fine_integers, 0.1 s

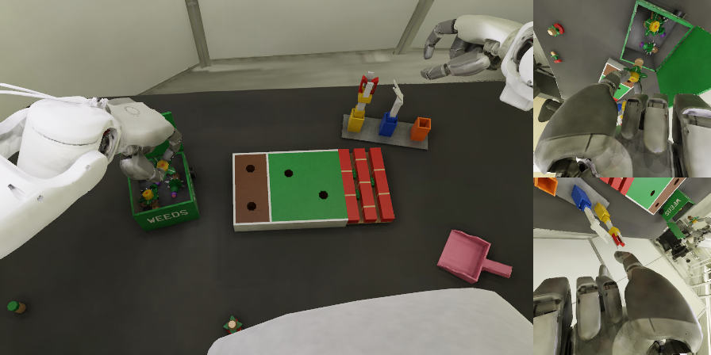R 657 -232 228, 19 46 -87, -94 33 -3, 27, tips -49 -72 197, -46 -107 197, -28 -73 100, -8 -77 94, 10 -85 84. L 501 229 178, 0 0 -100, 97 -26 0, 15, tips -46 81 191, -45 104 190, -28 77 99, -7 79 94, 11 86 83. Camera 174 71 766, 45 -2 -89, -4 -100 0
65674,-23185,22805,-15619,21782,3766,2750,-4943,-7224,19719,-4583,-10652,19683,-2830,-7334,9966,-828,-7716,9404,1022,-8453,8390,50075,22914,17823,24952,19081,-96,1464,-4569,8109,19126,-4539,10396,18965,-2819,7667,9919,-749,7920,9390,1111,8551,8342

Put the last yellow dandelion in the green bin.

65699,-23185,22822,-15620,21780,3761,3011,-4946,-7232,19717,-4577,-10636,19678,-2830,-7334,9966,-828,-7716,9404,1018,-8459,8385,50194,22889,16605,24943,19074,-67,0,-4573,8099,19130,-4539,10398,18966,-2819,7667,9920,-748,7920,9391,1111,8551,8342
